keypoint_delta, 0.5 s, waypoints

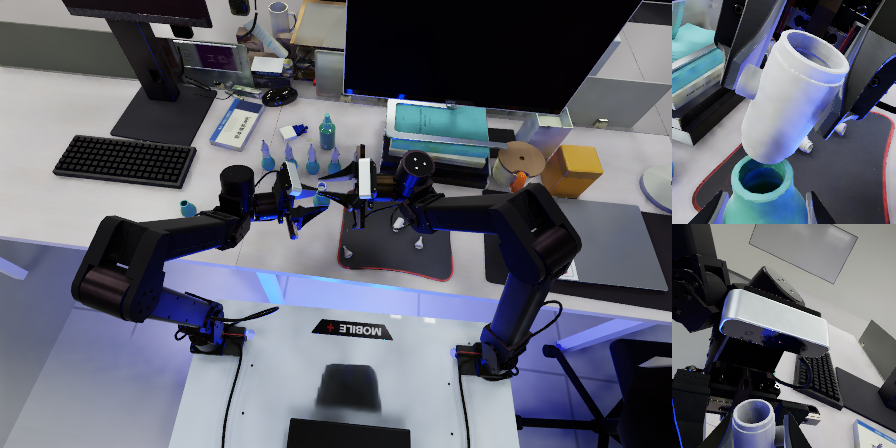R -16 604 431, -100 -7 -3, 0 -41 91, 23. L -24 669 439, 96 16 24, 25 -1 -97, 38. Camera 819, 1 87 49, 100 -1 0

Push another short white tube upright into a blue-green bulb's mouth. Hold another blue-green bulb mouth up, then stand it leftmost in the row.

R498509501499493523499512481 L500500500490501537509501464
